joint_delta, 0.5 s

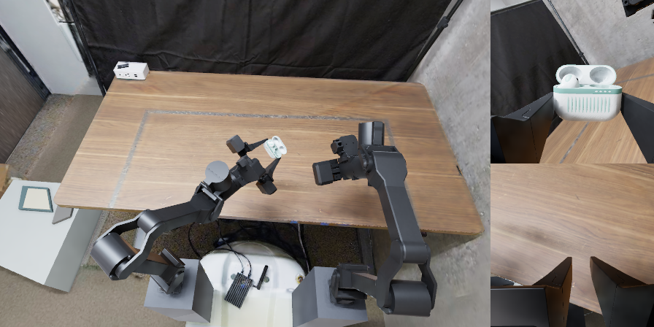R joints 0 72 67 -56 -12 -14, 303 -216 199, 49 20 -85, 31 -95 -5, 17. L joints -38 78 32 53 8 35, 316 -22 261, 70 -71 11, -53 -61 -58, 56. Camera -155 21 898, 55 3 -83, 6 -100 0

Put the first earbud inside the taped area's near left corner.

R664594717386466472501 L500500500500500500489
